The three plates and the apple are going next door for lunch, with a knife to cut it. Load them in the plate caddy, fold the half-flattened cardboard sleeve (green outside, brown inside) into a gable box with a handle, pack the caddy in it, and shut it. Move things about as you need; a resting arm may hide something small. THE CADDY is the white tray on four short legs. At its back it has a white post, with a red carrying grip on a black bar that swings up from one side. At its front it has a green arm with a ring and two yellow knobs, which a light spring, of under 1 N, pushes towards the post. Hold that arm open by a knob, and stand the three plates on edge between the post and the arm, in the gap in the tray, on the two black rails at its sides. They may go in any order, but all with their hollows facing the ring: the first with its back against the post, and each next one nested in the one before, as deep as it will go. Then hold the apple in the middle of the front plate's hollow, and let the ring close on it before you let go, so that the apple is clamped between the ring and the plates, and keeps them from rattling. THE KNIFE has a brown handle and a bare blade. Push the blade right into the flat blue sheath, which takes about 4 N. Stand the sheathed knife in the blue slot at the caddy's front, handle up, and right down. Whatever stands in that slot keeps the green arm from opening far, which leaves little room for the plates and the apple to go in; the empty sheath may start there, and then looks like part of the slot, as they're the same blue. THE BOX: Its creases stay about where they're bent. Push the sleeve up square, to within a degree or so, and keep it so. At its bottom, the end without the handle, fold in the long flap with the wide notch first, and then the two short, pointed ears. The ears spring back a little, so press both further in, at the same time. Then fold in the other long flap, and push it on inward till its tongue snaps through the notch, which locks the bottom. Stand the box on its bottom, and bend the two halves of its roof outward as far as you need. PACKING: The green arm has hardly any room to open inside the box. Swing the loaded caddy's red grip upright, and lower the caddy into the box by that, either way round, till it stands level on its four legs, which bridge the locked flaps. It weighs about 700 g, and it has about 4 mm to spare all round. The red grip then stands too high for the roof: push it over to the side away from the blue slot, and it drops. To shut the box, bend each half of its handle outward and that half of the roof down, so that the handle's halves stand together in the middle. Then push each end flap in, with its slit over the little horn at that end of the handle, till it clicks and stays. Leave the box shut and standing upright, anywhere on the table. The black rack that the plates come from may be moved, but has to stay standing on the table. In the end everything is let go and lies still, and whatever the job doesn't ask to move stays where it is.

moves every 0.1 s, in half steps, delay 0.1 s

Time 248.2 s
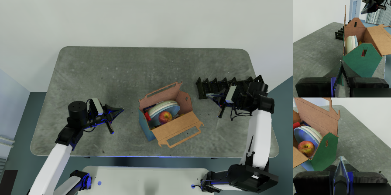C564 R572670340429550549550486586000 L478673323584536540543500410000

R489512479481498512500 L498504513499510503500
R489514479481498512500 L497504511499510503500
R489514479481498512500 L497504511498510501500
R489514479481498512500 L499502507498508501500
R489514479480498513500
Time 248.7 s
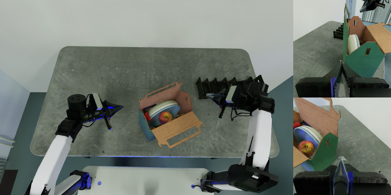C564 R572670340429550549549486586000 L477673326586537535538500408000

R489514479480498513500
R489514479480498513500
R489512479481498512500
R489512479481500512500
R489512479481500512500
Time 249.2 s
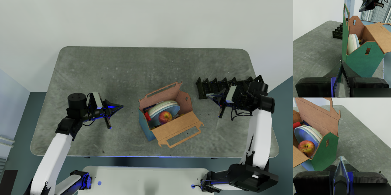C564 R572670340428550549549486586000 L477673326586537534537499407000

R489514479481498512500
R489514479480498513500
R488514477480500513500
R489514479480500513500
R489514479481498512500
